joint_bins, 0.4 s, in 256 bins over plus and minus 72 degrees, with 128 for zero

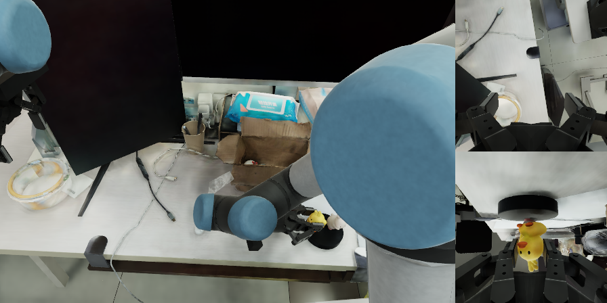R joints -146 -68 129 -107 -147 321, 317 -180 74, 16 -91 -39, 99 15 4, 32. L joints -187 -115 111 -86 -90 99, 325 400 346, 0 1 -100, -96 27 0, 85. Camera -109 49 720, 72 -3 -69, -4 -100 0

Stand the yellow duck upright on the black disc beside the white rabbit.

128 128 128 127 128 128 143 128 128 128 128 128 128 255
